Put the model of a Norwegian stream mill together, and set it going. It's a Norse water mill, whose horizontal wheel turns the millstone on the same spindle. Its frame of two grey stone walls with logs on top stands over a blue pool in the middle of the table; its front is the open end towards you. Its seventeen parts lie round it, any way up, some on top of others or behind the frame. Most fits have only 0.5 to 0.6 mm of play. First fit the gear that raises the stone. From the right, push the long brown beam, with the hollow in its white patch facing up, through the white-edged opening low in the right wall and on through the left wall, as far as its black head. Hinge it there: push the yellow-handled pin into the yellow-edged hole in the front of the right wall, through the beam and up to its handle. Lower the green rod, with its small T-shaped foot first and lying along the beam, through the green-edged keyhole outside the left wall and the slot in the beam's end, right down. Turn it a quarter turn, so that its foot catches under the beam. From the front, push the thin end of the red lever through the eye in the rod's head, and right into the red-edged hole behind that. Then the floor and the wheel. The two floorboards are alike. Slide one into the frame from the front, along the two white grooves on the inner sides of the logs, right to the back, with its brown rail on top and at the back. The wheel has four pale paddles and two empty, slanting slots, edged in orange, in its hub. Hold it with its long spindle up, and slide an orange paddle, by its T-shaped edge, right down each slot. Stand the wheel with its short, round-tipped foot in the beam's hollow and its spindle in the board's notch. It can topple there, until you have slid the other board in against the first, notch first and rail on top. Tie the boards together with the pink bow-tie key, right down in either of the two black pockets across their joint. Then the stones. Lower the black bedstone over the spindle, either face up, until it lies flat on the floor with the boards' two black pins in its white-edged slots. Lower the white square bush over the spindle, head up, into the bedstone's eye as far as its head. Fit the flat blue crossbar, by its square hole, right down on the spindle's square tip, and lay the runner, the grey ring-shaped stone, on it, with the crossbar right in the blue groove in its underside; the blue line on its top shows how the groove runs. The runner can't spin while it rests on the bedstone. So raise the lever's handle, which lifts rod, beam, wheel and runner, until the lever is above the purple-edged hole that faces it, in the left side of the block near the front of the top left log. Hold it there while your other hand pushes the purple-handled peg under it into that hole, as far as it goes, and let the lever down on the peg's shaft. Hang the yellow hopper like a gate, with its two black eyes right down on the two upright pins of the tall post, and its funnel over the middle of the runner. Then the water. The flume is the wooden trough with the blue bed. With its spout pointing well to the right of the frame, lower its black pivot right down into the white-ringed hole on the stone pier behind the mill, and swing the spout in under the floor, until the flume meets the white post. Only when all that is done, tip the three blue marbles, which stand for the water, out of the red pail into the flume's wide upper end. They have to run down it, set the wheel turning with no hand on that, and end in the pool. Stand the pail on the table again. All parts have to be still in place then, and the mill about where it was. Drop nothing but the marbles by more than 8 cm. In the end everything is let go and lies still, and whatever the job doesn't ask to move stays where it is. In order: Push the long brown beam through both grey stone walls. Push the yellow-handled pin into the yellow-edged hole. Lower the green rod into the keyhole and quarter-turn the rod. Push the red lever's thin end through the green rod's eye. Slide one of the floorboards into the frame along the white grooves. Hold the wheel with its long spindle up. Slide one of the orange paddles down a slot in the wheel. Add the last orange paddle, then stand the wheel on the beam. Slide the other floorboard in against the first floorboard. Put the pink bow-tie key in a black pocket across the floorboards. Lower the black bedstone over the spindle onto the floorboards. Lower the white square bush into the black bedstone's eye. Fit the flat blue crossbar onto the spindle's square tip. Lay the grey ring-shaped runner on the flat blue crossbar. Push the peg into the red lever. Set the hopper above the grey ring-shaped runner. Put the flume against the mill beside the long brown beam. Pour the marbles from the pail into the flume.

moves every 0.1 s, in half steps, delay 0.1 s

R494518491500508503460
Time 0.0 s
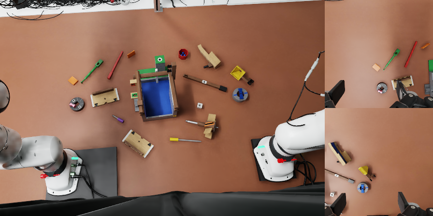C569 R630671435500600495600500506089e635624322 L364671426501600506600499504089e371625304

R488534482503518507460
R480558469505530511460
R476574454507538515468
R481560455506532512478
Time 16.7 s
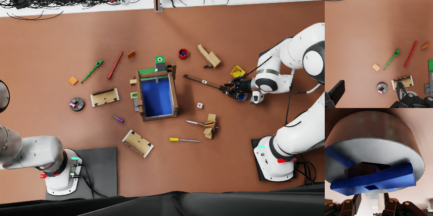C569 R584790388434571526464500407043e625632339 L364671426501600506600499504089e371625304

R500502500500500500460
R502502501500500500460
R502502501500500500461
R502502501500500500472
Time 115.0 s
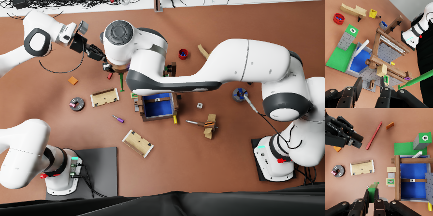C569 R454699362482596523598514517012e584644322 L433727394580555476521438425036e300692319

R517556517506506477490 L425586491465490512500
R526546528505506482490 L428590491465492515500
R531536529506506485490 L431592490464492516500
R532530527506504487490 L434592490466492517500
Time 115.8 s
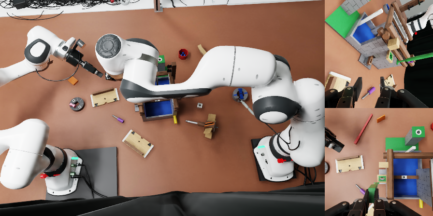C569 R457710360494597523599502516012e579649321 L420750386579547461525417450036e298695316

R524512525507504497490 L477548498482494519500
R519508521506504499490 L484540501485494518500
R515506520506502499490 L490534503486494517500
R513504519506502499490 L490534503486494517500
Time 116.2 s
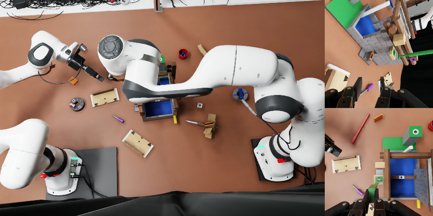C569 R459711361495597523599501516012e580647321 L420755383578545457527413458036e299695317

R512506521506502499490 L492534504488494516500
R512506521506502499490 L491532506488494516500
R511504520506502499490 L490532507488492516500
R506502512 L489532509488492516500
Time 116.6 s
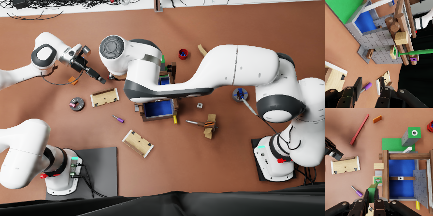C569 R460712362495597524599501516012e581647322 L422757381577545454528412462036e299695319

R503500507 L488530511491492516500
L485528514492492514500
L483524517495492514500
L481522521498492513500
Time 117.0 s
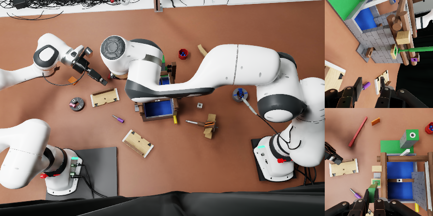C569 R461712363496597525599500515012e581646322 L424758379576544453529411465036e300695320

L478522521498492513500
L478522521498492513500
L479522519498492513500
L483518517499494512500
L490512515499494509500
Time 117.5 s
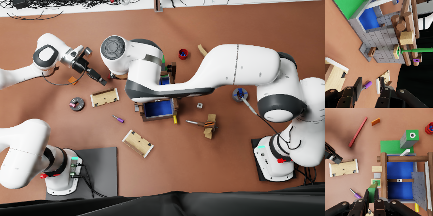C569 R461712363496597526599500515012e581646322 L422760380576545453532412466036e300694320

L496508509501496506500
L502504504
L503502500
L504500498
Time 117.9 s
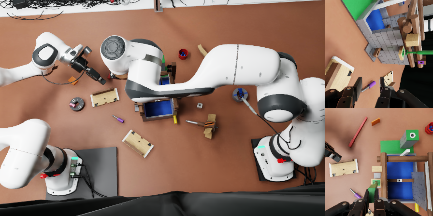C569 R461712363496597526599500515012e581646322 L421761382575549455536413467036e301691321

L502498497
L502498497
L502496497
L502496497
L502496497
L502496497
L501496498
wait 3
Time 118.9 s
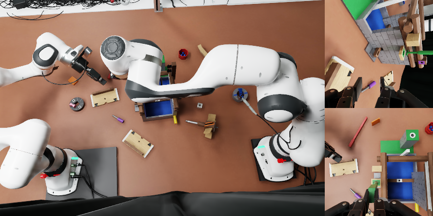C569 R461712363496597526599500515012e581646322 L421761382575549455537413467036e301691321

hold
hold
hold
hold
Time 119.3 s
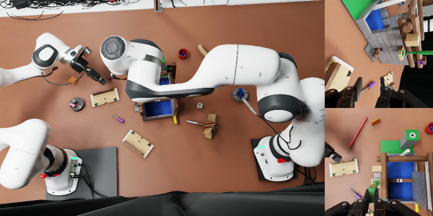C569 R461712363496597526599500515012e581646322 L421761382575548455536413467036e301691320

hold
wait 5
R498506499
R500508500
R500512500
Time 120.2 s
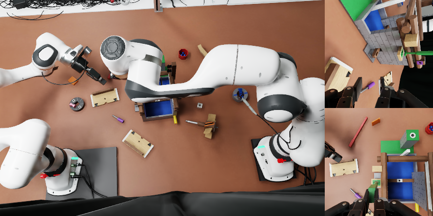C569 R461712363496597526599500515012e581646322 L421761382576548455535412467036e301692320

R500514500
R500510500
R500508500
R503504500
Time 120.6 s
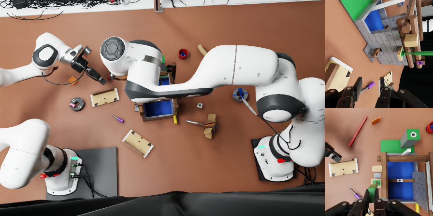C569 R461714363496597525599500515012e581647322 L421761382576548455535412467036e301692320

hold
hold
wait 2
R503502500
R506502499
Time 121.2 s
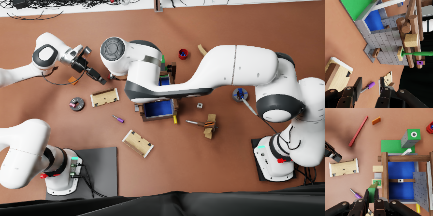C569 R460714363496597525599501515012e581647322 L421761382575548455536413467036e301692320

R506500499
R504498501
R504496501
R504496501
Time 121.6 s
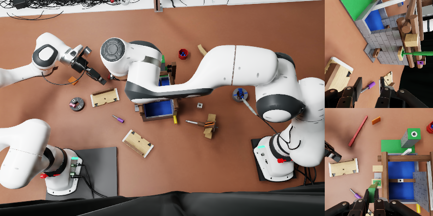C569 R460714363496597525599500515012e581647322 L421761382575548455536413467036e301692320

R504496501
R504496501
R504498501
hold
hold
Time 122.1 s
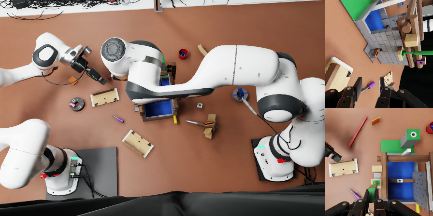C569 R461714363496597526599500515012e581646322 L421761382575548455536413467036e301692320

hold
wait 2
R498500499499502502490
hold
hold
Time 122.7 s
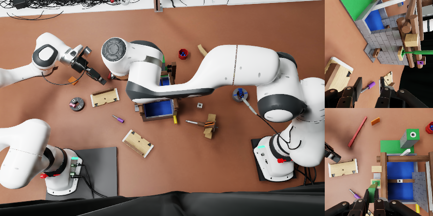C569 R461714364496597526599501515012e582646322 L421761382575548455536413467036e301692320

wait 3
R500502497
R500504497
R500506497
R500508497
R498508499
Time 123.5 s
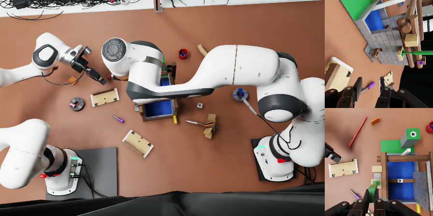C569 R461714363495597526599501514012e582646322 L421761382575548455536413467036e301692320

R498508499
R498508499
R500510500
R500508500
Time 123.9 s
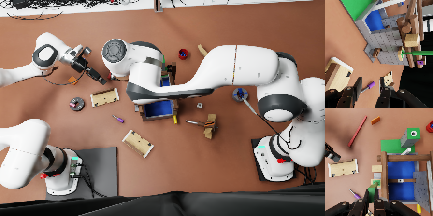C569 R461715363495597526599501514012e582646322 L421761382575548455536413467036e301692320

R500506500
hold
hold
hold
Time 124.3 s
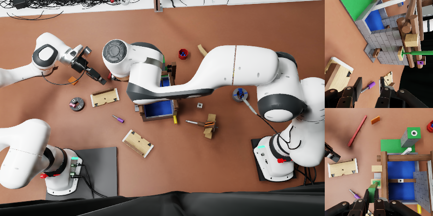C569 R461716363495597526599501514012e582646322 L421761382575548455536413467036e301692320

hold
R498504499
R498508499
R498514499
R498520499
R500524500
R500528500
R497526500
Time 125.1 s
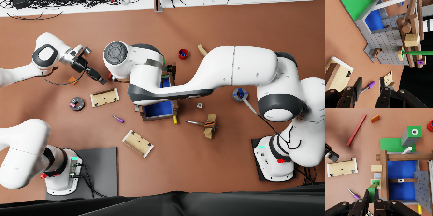C569 R461719363495597525599501514012e582646322 L421761382575548455536413467036e301692320

R497524500
R496516502
R496516502
R496516502
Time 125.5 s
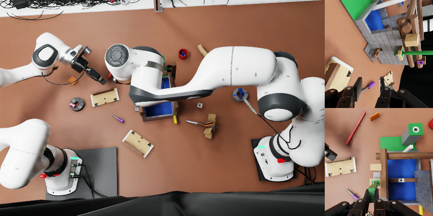C569 R462722363496597525599501514012e582646322 L421761382575548455536413467036e301691320

R496518502
R495520504
R496516502
R495512504
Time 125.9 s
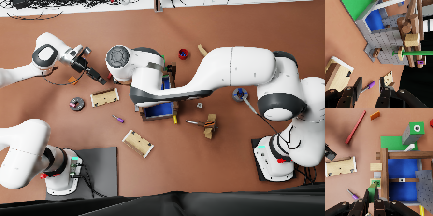C569 R462724363495597525599502514012e582646322 L421761382575548455536413467036e301691320

R496508502
R495508504
R495508504
R495508504
R495508504
R495506504
R496504502
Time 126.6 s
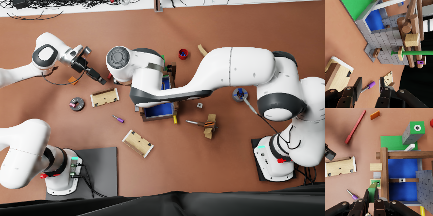C569 R461725363495597525599501514012e582646323 L421761382575548455536413467036e301691320

R496500502
R496498502
R496496502
R496494502
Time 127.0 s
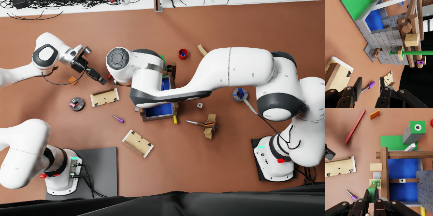C569 R461726363495597525599501514012e581646323 L421761382575548455536413467036e301691320

R496494502
R498496503
R499496502
R499496502
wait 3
